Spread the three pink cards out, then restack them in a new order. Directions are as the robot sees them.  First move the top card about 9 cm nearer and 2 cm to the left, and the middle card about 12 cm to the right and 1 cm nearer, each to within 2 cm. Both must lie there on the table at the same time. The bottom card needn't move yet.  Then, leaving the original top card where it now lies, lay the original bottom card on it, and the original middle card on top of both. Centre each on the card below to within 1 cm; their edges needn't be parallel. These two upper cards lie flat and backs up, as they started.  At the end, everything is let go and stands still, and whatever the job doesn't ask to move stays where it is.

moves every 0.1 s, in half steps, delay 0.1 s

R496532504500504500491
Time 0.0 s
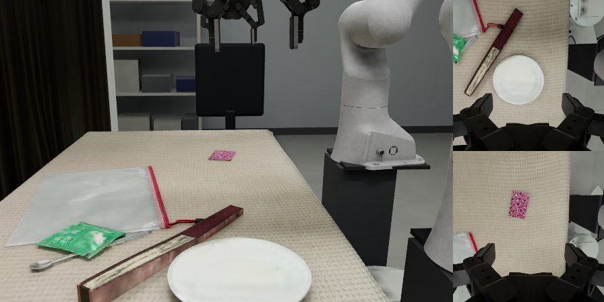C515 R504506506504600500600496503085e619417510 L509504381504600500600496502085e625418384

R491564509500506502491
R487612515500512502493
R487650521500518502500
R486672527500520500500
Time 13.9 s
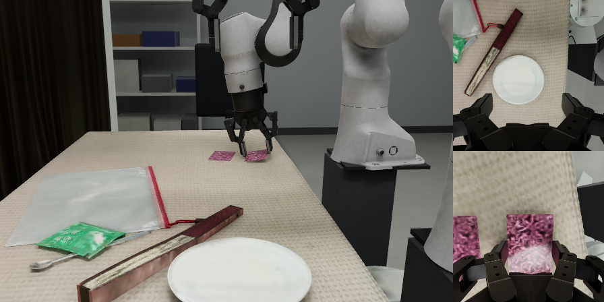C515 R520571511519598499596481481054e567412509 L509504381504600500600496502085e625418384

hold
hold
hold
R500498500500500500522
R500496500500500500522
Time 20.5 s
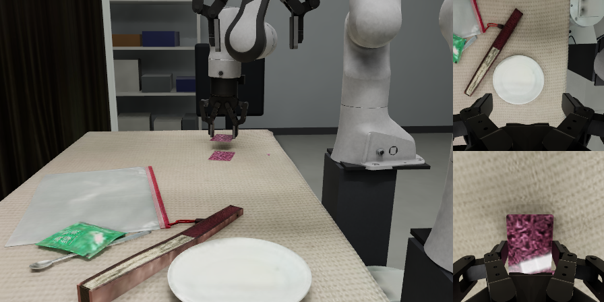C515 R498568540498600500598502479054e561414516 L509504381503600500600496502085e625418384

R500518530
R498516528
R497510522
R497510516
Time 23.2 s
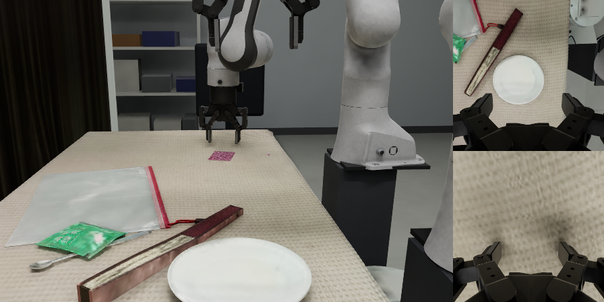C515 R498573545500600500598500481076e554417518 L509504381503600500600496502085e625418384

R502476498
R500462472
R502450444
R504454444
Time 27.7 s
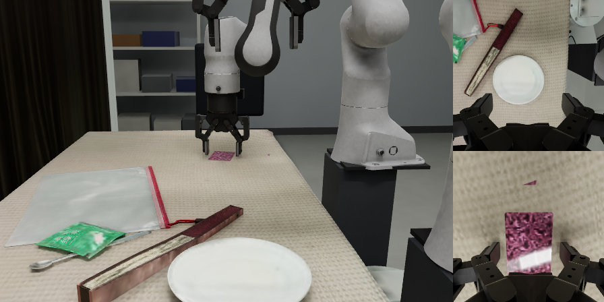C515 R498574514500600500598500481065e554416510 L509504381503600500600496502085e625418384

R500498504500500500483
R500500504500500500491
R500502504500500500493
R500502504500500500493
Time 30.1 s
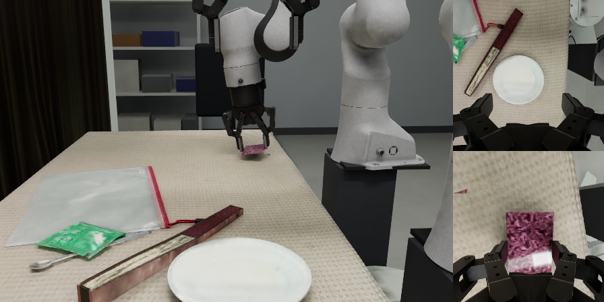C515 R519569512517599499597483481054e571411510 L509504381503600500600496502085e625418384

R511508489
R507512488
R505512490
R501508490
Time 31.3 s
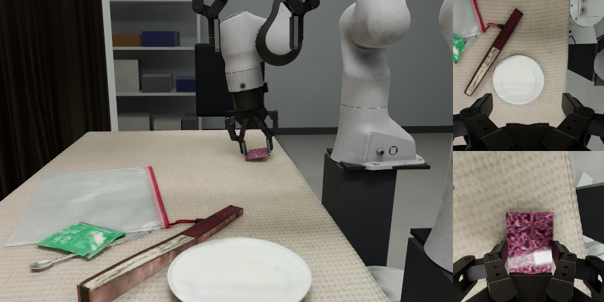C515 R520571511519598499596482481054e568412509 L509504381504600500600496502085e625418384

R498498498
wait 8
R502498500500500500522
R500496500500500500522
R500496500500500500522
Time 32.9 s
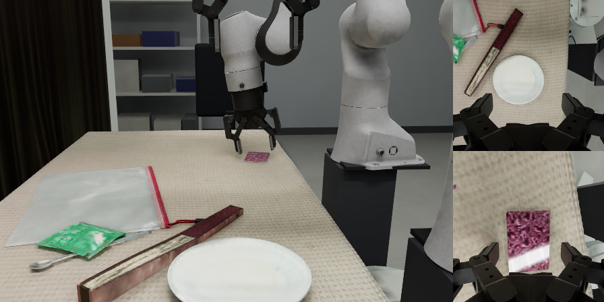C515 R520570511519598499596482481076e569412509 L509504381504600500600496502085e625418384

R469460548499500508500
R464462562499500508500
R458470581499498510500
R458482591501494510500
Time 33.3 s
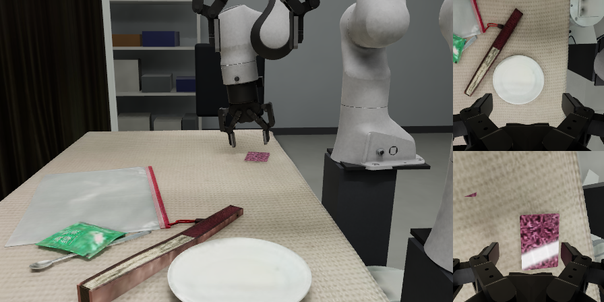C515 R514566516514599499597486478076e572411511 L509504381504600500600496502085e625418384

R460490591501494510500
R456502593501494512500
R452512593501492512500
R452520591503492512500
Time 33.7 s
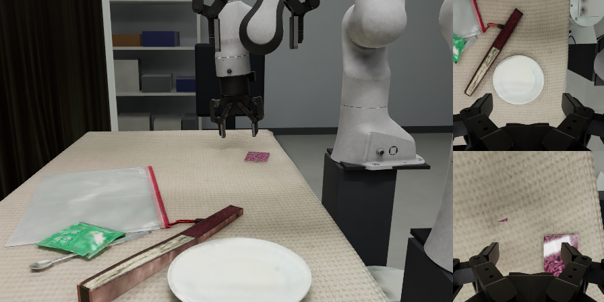C515 R507564527508600499597492478076e570412513 L509504381504600500600496502085e625418384

R456528581503494510500
R463534570501494508500
R470534558502496506500
R476532551502496506500
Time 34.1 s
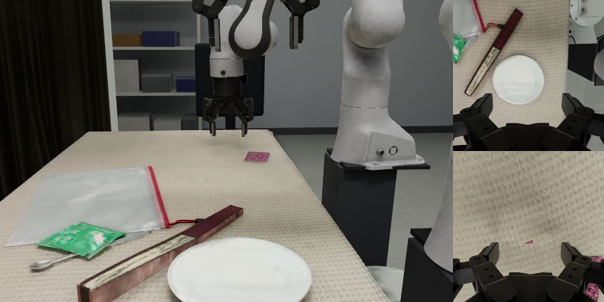C515 R501567536503600499598497479076e563413515 L509504381504600500600496502085e625418384

R481528545502496504500
R485522539502494504500
R488518535500494504500
R492520528500496504500
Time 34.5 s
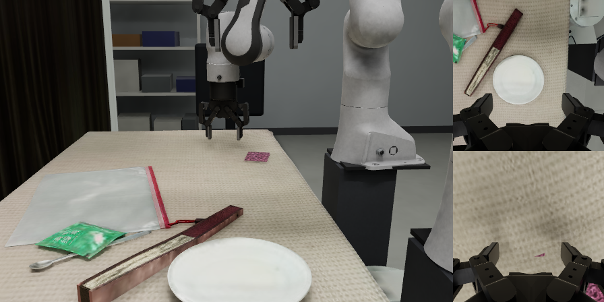C515 R498570540501600499598499479076e558415516 L509504381504600500600496502085e625418384

R497522522
R499524518
R499522514
R499516514
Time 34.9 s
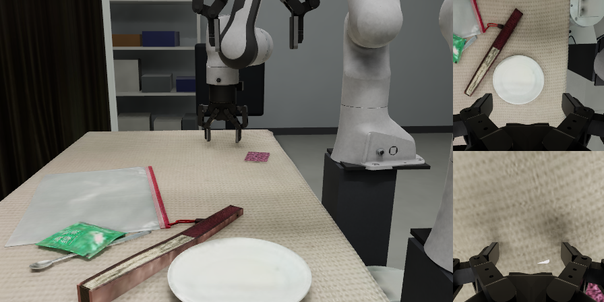C515 R498572541501600499598499478076e555416517 L509504381504600500600496502085e625418384

R499510514
R499506516
R499504516
R501504514
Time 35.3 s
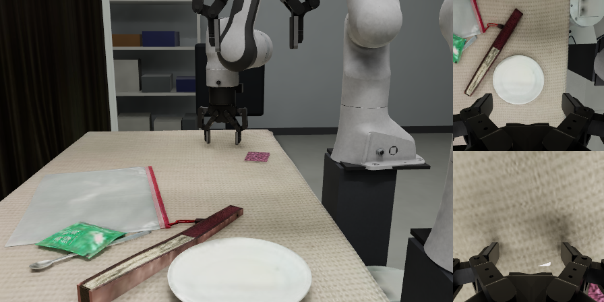C515 R498573542501600499598499479076e553417517 L509504381504600500600496502085e625418384

R499504510
R499504508
R499504508
R499502508
R501502508
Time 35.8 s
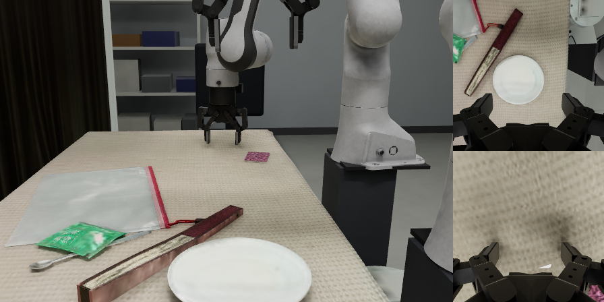C515 R498573542500600499598499480076e553417517 L509504381504600500600496502085e625418384

R501502508
R502502506
R500502504
R500502504
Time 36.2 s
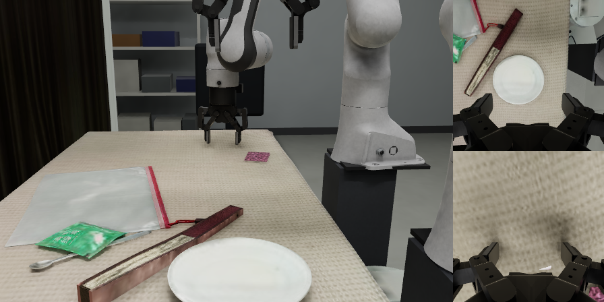C515 R498574542500600499598500480076e553417518 L509504381504600500600496502085e625418384

R500502504
R500502504
R500502504
R502502504
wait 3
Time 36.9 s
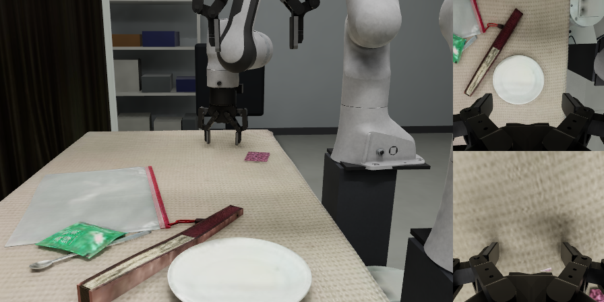C515 R498574543500600499598500480076e553417518 L509504381504600500600496502085e625418384

hold
hold
R500498500500500500471
R500498500500500500471
R500498500500500500474
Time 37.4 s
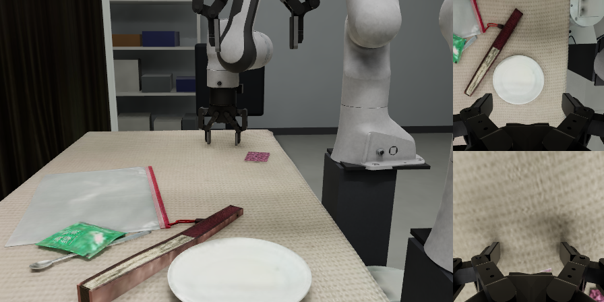C515 R498574543500600499598500480065e553417518 L509504381504600500600496502085e625418384

R500498500500500500483
R500500500500500500491
R502500498500498498493
R502500498500498498493
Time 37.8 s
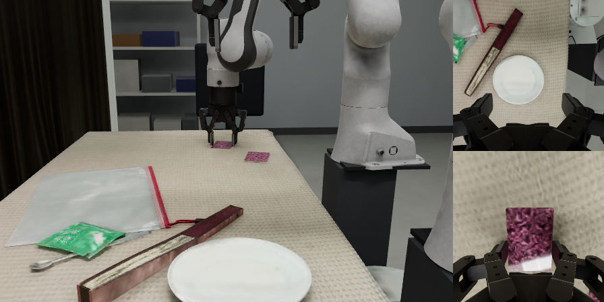C515 R498573543500600499598500481054e554417518 L509504381504600500600496502085e625418384

R502498498500498498493
R502498500
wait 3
R502486498
R502474498
R518456477500500496490
R535440452501502492490
R551438427501502488490
R564444410499504488490
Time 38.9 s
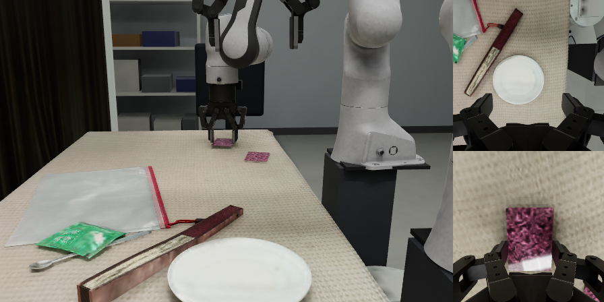C515 R499569540503600500598497482054e558415516 L509504381504600500600496502085e625418384

R559456422499504490490
R563466422499504490490
R568474420501504488490
R559478432501504488490
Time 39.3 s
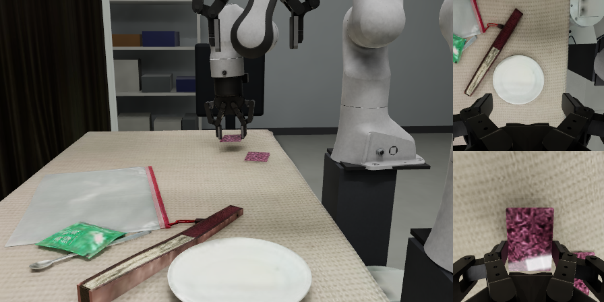C515 R506565529508600499598492482054e568412513 L509504381504600500600496502085e625418384

R561484426501502488490
R559486428503502488490
R557488434503504490490
R552496439503504490490
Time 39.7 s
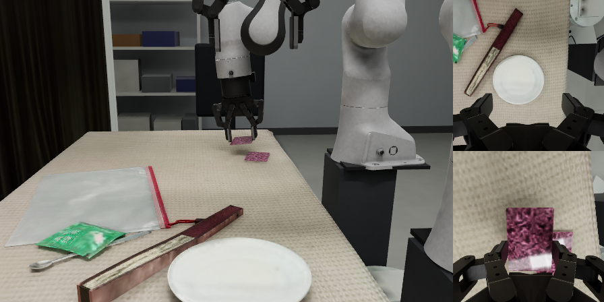C515 R512565519514599499598486483054e572411511 L509504381504600500600496502085e625418384

R546502449503504492490
R541506457501504492490
R535508462500506494490
R530506466500506494490
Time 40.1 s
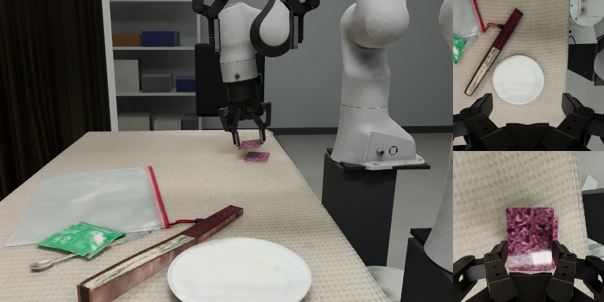C515 R516566514516599500597484483054e573411510 L509504381504600500600496502085e625418384

R526506470500506494490
R522506475500506496490
R519510481500506496490
R515514485500506498490
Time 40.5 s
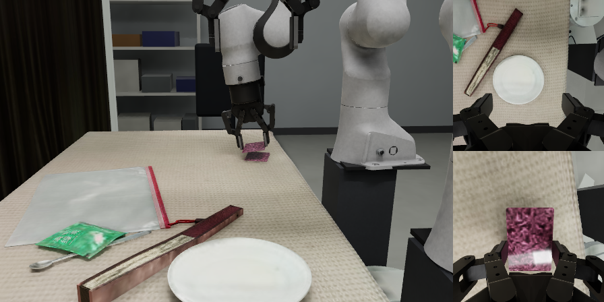C515 R518567511518598500597482483054e573411510 L509504381504600500600496502085e625418384

R513520487500506498490
R511518489
R509514489
R507510488
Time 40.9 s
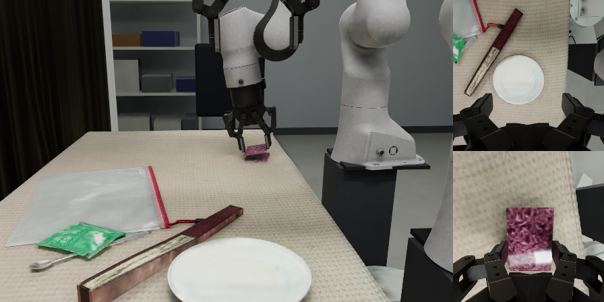C515 R520569511519598499597481483054e571411509 L509504381504600500600496502085e625418384

R505506488
R503504488
R503502488
R503502488
R503502488
R503502488
R503502488
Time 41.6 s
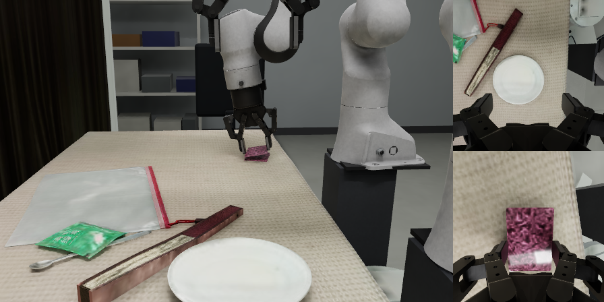C515 R520569511519598499597481483054e570411509 L509504381504600500600496502085e625418384

R503502490
R504502494
R504502498
R504502500
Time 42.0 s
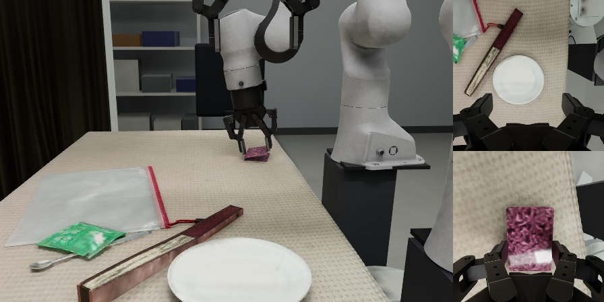C515 R520570510519598499596481481054e570411509 L509504381504600500600496502085e625418384

hold
hold
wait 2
R502498502500500500522
R502498502500500500522
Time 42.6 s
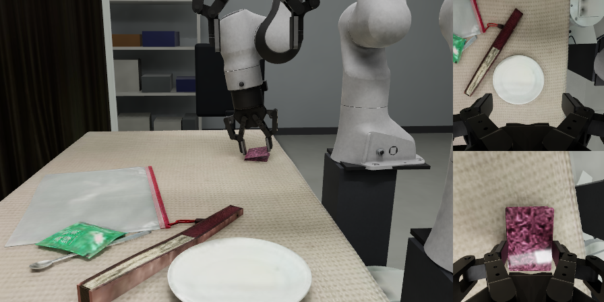C515 R520570510519598499596481481054e570411509 L509504381504600500600496502085e625418384

R502496502500500500522
R500494502500500500514
R498482502500500500506
R496472502
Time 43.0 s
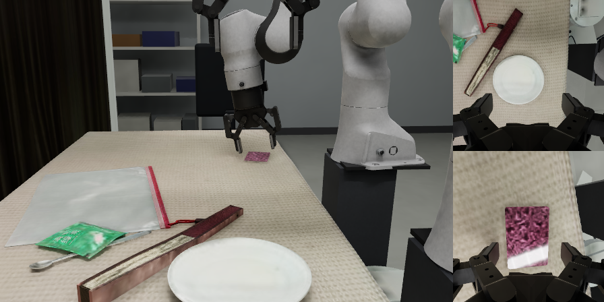C515 R520570510519598499596481481076e571411509 L509504381504600500600496502085e625418384

R492440501500500500509
R488412501500500500509
R480384503500500500507
R476366504
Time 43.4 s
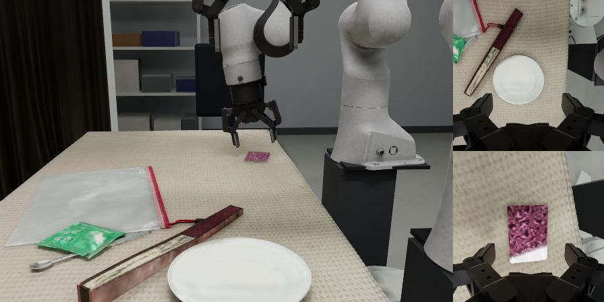C515 R518563509519598499596481481085e578411509 L509504381504600500600496502085e625418384

R484392505
R493426508
R505460508
R511480509
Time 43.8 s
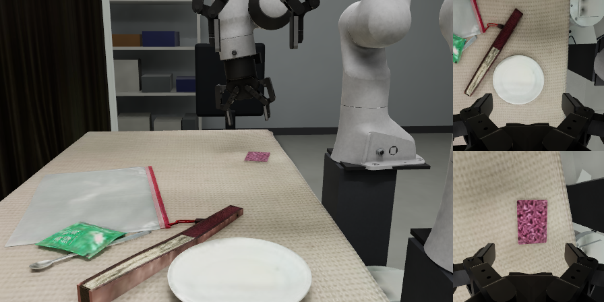C515 R515551509517599498597483481085e591410510 L509504381504600500600496502085e625418384

R511488509504498494500
R511490509504498494500
R511490509
R509490511
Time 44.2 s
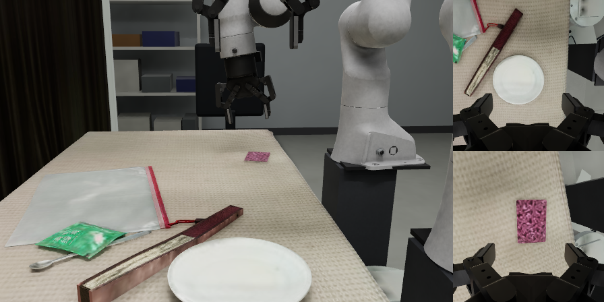C515 R515551509517599498597483481085e592410510 L509504381504600500600496502085e625418384

R509490511
R509490511
R509490511
R509490511
R505490510
R501488510
R499490508
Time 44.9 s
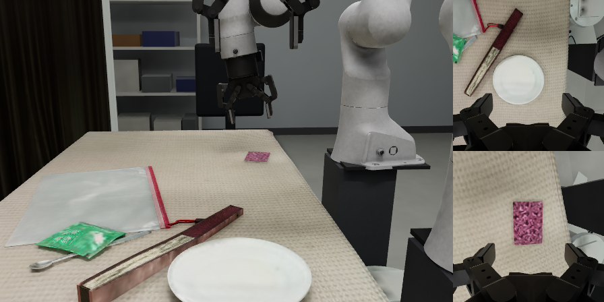C515 R516551509519598499596481481085e592410510 L509504381504600500600496502085e625418384

R497492508
R497494508
R497494508
R497494508
R497494508
R497494508
R497494508
R498494506
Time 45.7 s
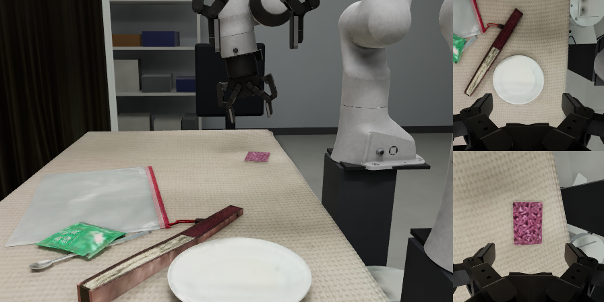C515 R516550509519598499596481481085e593410510 L509504381504600500600496502085e625418384

R500496506
hold
hold
hold
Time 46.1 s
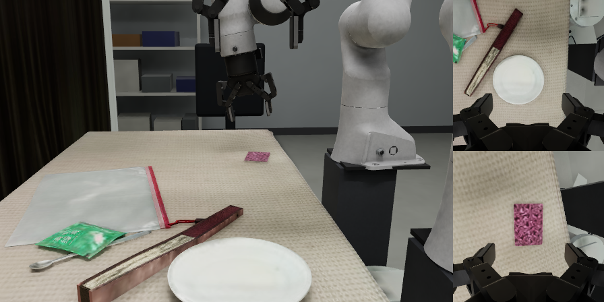C515 R516550510519598500596481481085e593410510 L509504381504600500600496502085e625418384

hold
hold
hold
hold
